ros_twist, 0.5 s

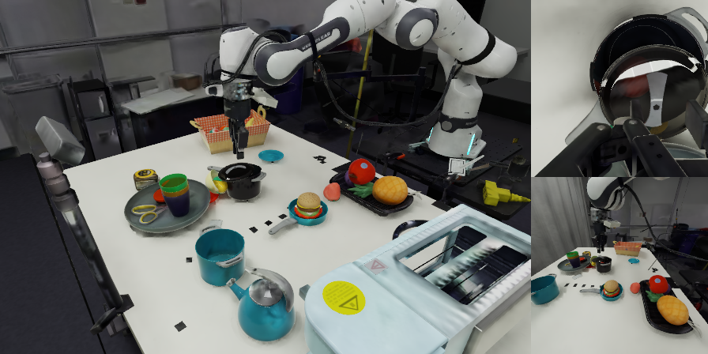R 738 -276 149, 6 4 -100, 31 95 5, 39. Camera 1254 546 622, -52 -69 -50, -80 60 -1

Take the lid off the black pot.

twist: {linear: {x: 0.004, y: 0.002, z: -0.044}, angular: {x: 0.00, y: 0.00, z: 0.00}}
gripper: {position: 0.040}
